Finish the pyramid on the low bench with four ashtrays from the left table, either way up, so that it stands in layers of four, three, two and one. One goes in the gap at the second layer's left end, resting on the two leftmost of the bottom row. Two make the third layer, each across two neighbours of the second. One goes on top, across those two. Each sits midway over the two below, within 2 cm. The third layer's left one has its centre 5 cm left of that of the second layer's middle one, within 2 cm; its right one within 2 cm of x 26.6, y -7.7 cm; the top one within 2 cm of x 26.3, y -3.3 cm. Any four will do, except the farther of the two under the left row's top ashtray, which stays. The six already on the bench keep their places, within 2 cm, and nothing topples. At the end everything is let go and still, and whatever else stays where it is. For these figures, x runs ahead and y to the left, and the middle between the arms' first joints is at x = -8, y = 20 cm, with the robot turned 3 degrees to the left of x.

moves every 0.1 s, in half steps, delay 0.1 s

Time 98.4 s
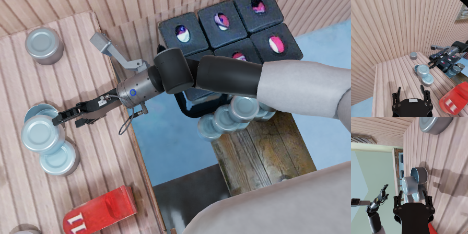C578 R441695287414538467535593514070e573648289 L405671249501557582600503497070e472646151

R479514485
R477510484
R479504488
R484502491
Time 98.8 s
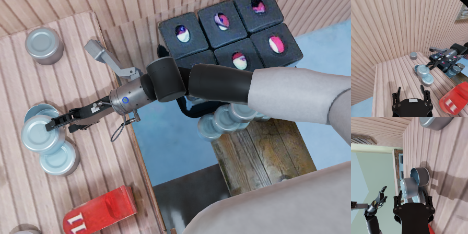C578 R437697285413537468535593513070e570649287 L405671249501557582600503497070e472646151

R484500491
R487498494
R491500496
R497502501501500498460
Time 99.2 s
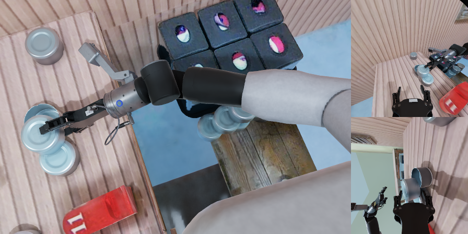C578 R435697284413537468535593512070e567649286 L405671249501557582600503497070e472646151

R498500499500500500460
R500500500500500500460
R501502498500500500460
R501502498500500500460
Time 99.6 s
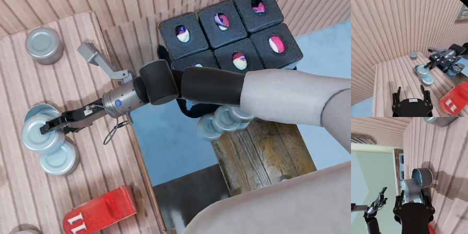C578 R434697284413537468535593513057e567649286 L405671249501557582600503497070e472646151

R501502498500500500460
R503492499
R503484499
R536458515
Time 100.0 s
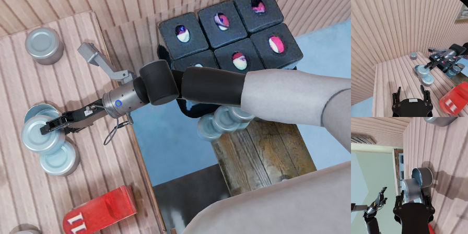C578 R434697283413538468535593513057e569649287 L405671249501557582600503497070e472646151

R566432528
R585424539
R586422537
R552448523
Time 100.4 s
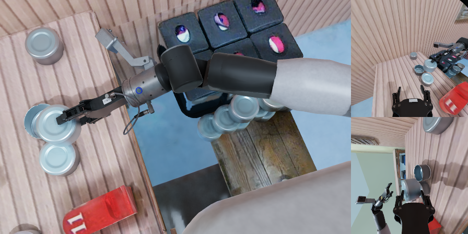C578 R445688287413538468536593512057e580647290 L405671249501557582600503497070e472646151

R516476511
R500492500
R498492499
R498492499
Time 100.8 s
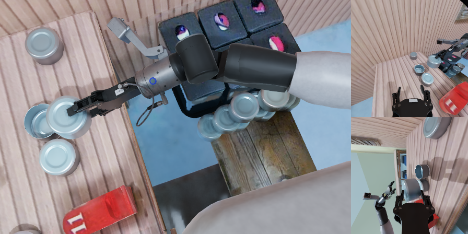C578 R452682290413538468536593513057e587645291 L405671249501557582600503497070e472646151

R497492501
R499496502
R499496502
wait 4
R501500503497502501490e502502497
R503506509492510504490e512512486
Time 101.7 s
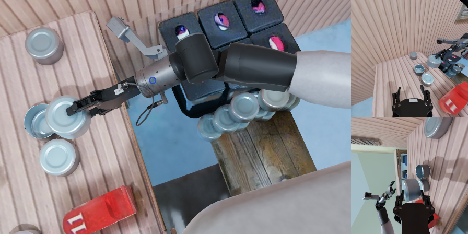C578 R452681290413537468535593512057e587646291 L405671249501557582600503497070e472646151

R509518518482524509490e526524472
R524534529473536511490e543536455
R542548538469546513490e555542438
R563566553467556513490e564542425
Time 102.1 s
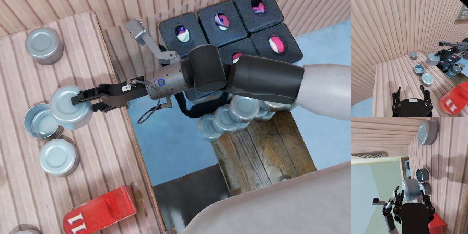C578 R454683296405526482528596494057e593650285 L405671249501557582600503497070e472646151

R593588559466564511490e573538412
R623608560469568506490e578530403
R656622551474572499490e583518397
R689630540481574492490e585504393
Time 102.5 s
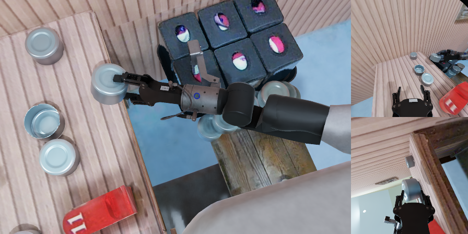C578 R473699311404518523509594466057e606656268 L405671249501557582600503497070e472646151

R713628518489570485490e584490395
R729620495494564477490e581478400
R733602475498558472490e575466408
R726580461503550468490e568458418
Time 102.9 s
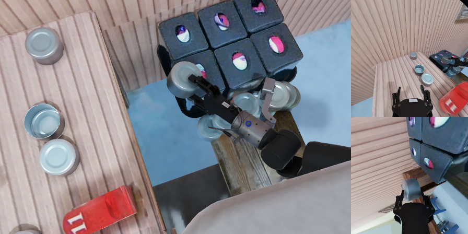C578 R516721317430528565499592460057e622654249 L405671249501557582600503497070e472646151

R705556449505538467490e559454431
R678534445507530468490e550454445
R644520449505522472490e539460457
R603510459505514479490e529468469
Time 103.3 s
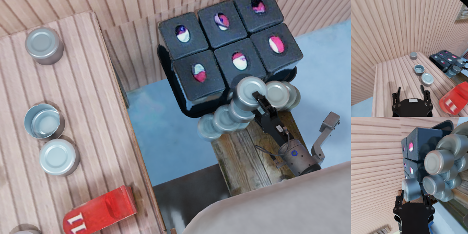C578 R555730310457536583509593464057e632647237 L405671249501557582600503497070e472646151

R561504474502508487490e517480482
R526504486499502494490e507490493
R506502495
R502502497
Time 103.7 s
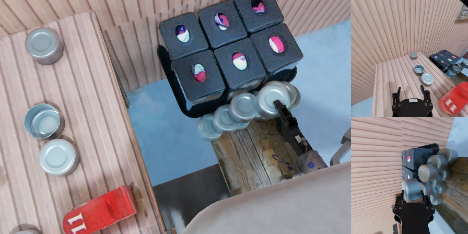C578 R565730306464537585514593465057e636643234 L405671249501557582600503497070e472646151

R502502497
R502502497
R502502497
hold
hold
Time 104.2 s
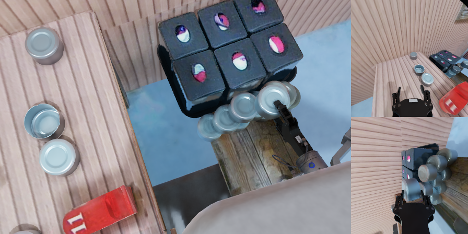C578 R565731306464538585514593465057e635643233 L405671249501557582600503497070e472646151

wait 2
R497508508
R493518514
R491522520e475524480
R489522519e470526472
R498524518
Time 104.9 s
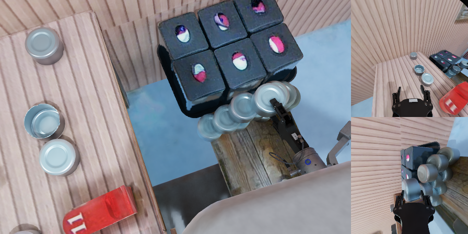C578 R564733308462538585515593466057e634645232 L405671249501557582600503497070e472646151

R496526517
R490522522
R488518521e471524482
R490518510e471520475
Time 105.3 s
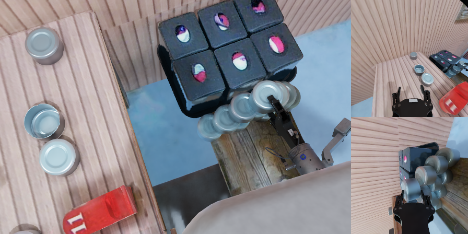C578 R563738312463538585515593465057e629649231 L405671249501557582600503497070e472646151

R503518502
R504518498
R500512500
R498506503
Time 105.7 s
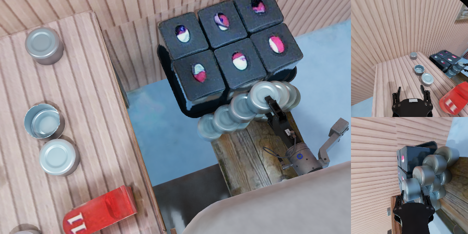C578 R563742312464538585515592465057e625652228 L405671249501557582600503497070e472646151

R496504502e485508487
R496502502502502501515e487506487
R503504499500504500515
R501502498500502500513
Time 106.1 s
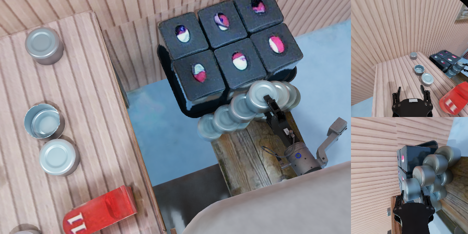C578 R562742313464537585514593466062e624653226 L405671249501557582600503497070e472646151

hold
hold
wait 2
R505490486
R511480474
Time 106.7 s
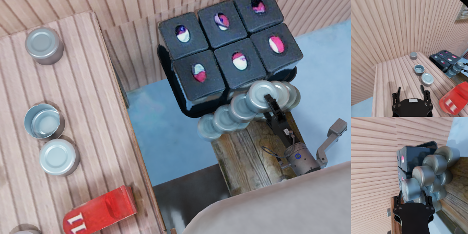C578 R562742312464537586514593465070e623653226 L405671249501557582600503497070e472646151

R524458444
R535440424
R541436409
R539436408
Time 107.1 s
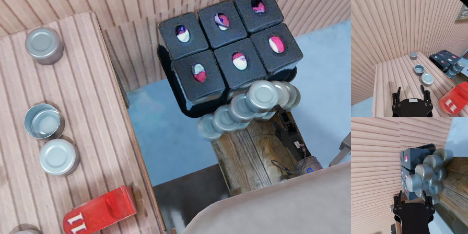C578 R567733301465537586514593466070e631645220 L405671249501557582600503497070e472646151

R524462444
R510488478e508480481
R503496502e498496489
hold
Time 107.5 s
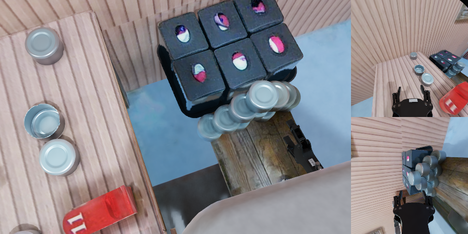C578 R571727292464537586514593466070e636636216 L405671249501557582600503497070e472646151

hold
hold
hold
hold
